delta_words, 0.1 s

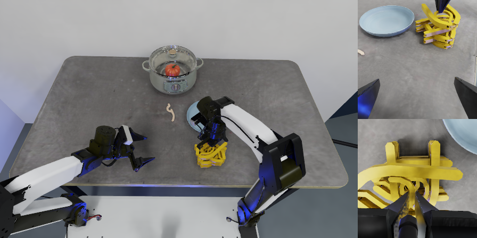R 144 759 406, 2 100 -1, 76 -1 65, 6. L -106 736 375, 80 49 33, 39 -1 -92, 88. Camera 852, 1 82 57, 100 -2 0

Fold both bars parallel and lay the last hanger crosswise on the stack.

R right 7 down 22 away 1 ccw 5 tipleft 1 close 6 L left 8 down 2 near 6 cw 2 open 1
